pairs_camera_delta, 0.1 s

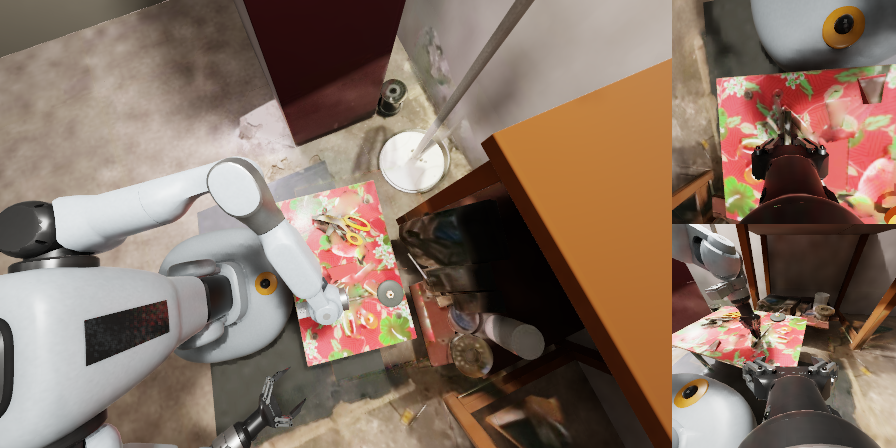R -119 501 685, 70 -31 64, 50 86 -13, 102. L -13 308 836, 5 34 94, -22 -91 34, 15. Camera 888, 0 -15 -99

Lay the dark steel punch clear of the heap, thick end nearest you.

L: position x=+0 y=+1 z=-1 rotation rx=-0.5 ry=+0.0 rz=+0.4 grip=+15
